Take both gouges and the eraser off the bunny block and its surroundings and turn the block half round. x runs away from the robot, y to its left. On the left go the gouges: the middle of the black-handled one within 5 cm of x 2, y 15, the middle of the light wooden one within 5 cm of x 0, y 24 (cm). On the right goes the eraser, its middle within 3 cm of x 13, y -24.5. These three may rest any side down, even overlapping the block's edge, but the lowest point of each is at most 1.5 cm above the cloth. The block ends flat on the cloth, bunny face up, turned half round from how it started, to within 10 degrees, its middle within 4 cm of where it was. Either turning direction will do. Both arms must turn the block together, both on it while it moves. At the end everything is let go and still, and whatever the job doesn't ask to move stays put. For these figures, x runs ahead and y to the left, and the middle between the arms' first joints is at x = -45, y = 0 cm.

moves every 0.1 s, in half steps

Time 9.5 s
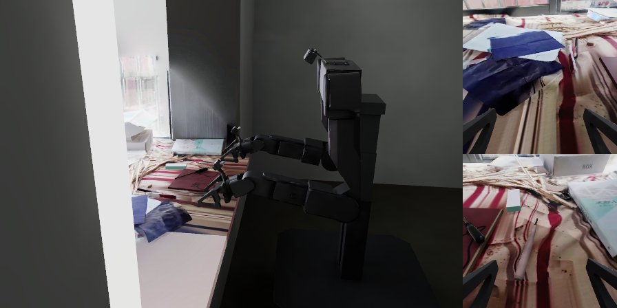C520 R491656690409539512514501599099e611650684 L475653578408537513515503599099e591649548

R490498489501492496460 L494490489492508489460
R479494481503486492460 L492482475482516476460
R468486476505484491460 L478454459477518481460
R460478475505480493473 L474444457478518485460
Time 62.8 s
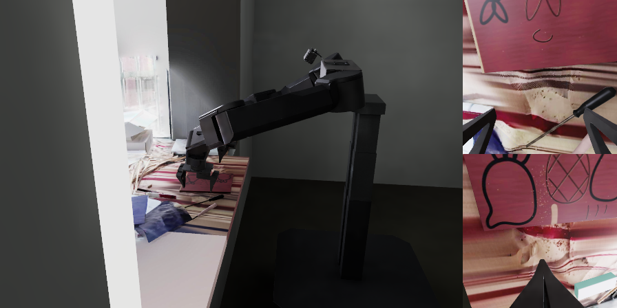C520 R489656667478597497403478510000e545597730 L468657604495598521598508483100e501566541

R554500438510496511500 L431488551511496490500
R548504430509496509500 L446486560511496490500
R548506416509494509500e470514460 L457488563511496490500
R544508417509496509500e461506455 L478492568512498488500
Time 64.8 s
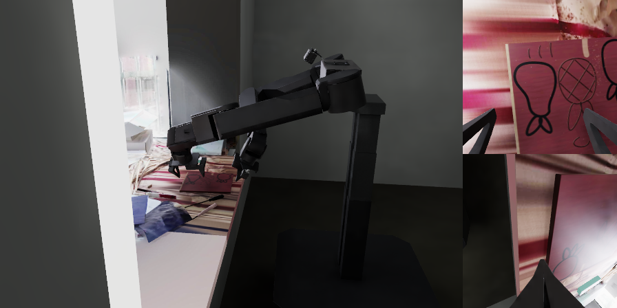C520 R506663634460590520409459504000e520589697 L461659639517590540598489483100e498577580

R501508504e488476486 L504512497
R493498505 L504510497
R492496503 L504510497
R492496503 L506510497
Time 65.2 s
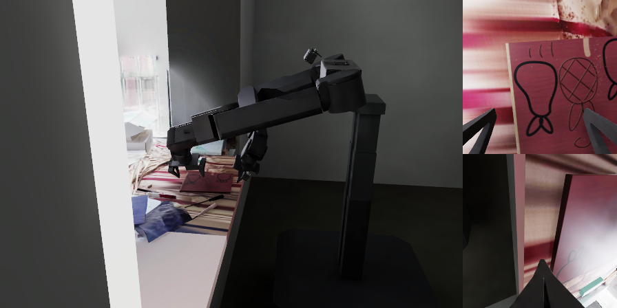C520 R506664634460589520409459502000e519588695 L460660639517590540598489483100e498577580

R492496503 L504508497
R494496503 L504506499
R496498503
hold
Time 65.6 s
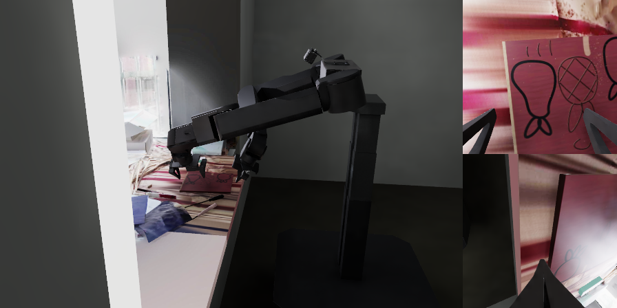C520 R505663634460589520409458503000e518587695 L461661639518590540598489483100e498578581

hold
hold
R501508506500494500500 L501506494500496498500
R501516510500490500500 L503514492500492498500
R500520512502494500500 L505518495502492498500
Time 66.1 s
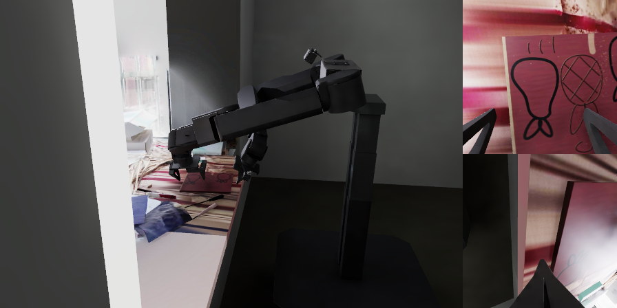C520 R506665633460590517409459500000e518587695 L461663638517591539598488485100e498579581

R494522513e497498496 L506518497
R492520511e497498494 L501512496
R494514511 L501512496
R492514513 L505514493
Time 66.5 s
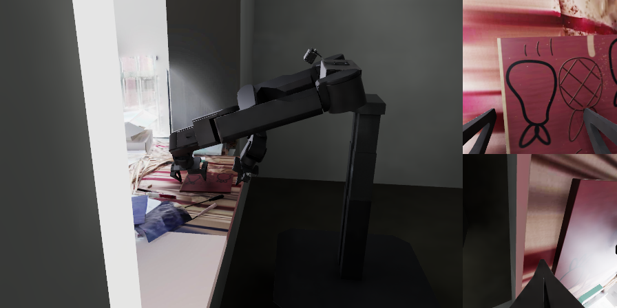C520 R505666634459590517409459499000e518586695 L462664639517590541598488485100e499580580

R490514514 L509512493
R488510512 L513512492
R486508512 L513506490
R484506512 L515504490
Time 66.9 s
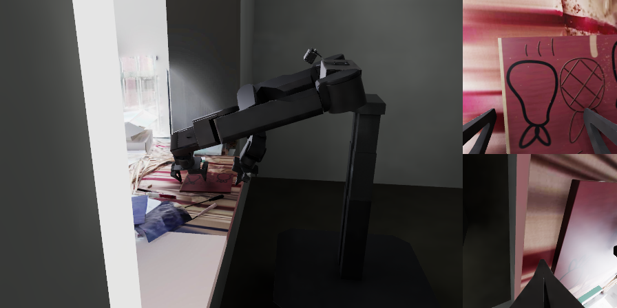C520 R505666634460590517409459498000e518586695 L462664639515591540599490486100e498580579

R484504512 L516504488
R481502511 L514506488
R475502512 L515506490503500493500
R477506509503504504500 L513508492501500494500
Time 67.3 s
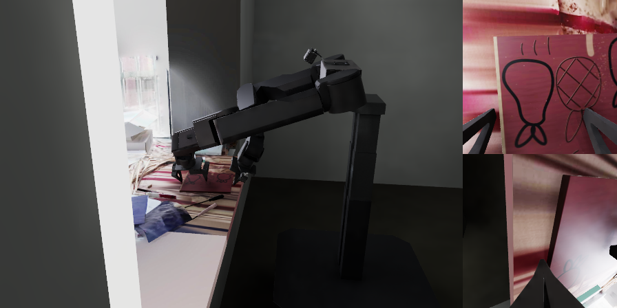C520 R502666634459590518409459499000e518585695 L463664639515591540598490486100e498580577

R477508509 L513508492501500494500
R479510507501502504500 L515508494501500494500
R479506507 L513510494501498494500
R483508509 L511510494
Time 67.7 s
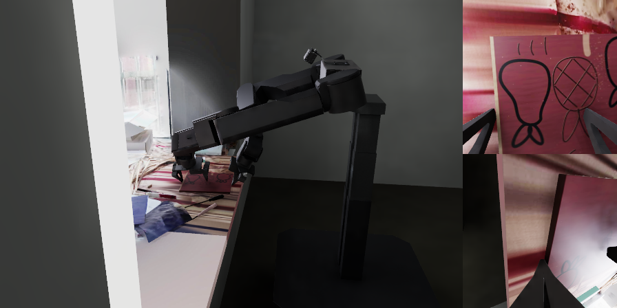C520 R501666634459590517409459498000e517584695 L464664639516590540598489486100e498580577

R487504508 L511510494
R489500508 L511512494
R491498507 L511512494
R500500500500500500500 L500500500500500500500
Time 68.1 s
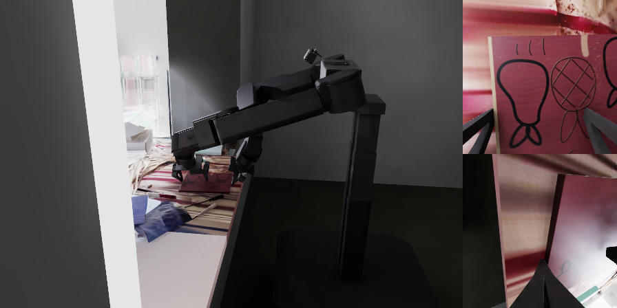C520 R501666634459589517409458498000e517584695 L464664639516590540598488486100e498580577

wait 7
R496500503502502500500 L500498500502498498500
R492498503 L500498502
R481494507 L509498505501498496500
R469492509503502504500 L515498506501500494500
R462486514503504506500 L517496508
